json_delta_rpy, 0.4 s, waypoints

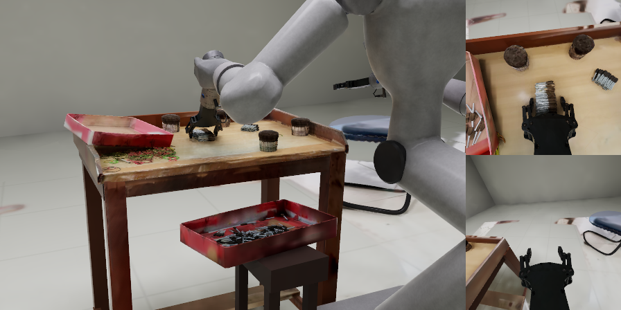R 569 -208 120, 95 17 -25, 17 -99 -4, 70. L 498 353 18, 61 -7 -79, -11 -99 1, 70. Camera -901 875 348, 88 -39 -26, -40 -91 0

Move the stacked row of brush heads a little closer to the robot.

{"left": {"position": {"x": 0.0, "y": 3.1, "z": 0.9}, "rotation": {"roll": 0.7, "pitch": 0.0, "yaw": 0.0}, "grip": 0.94}}
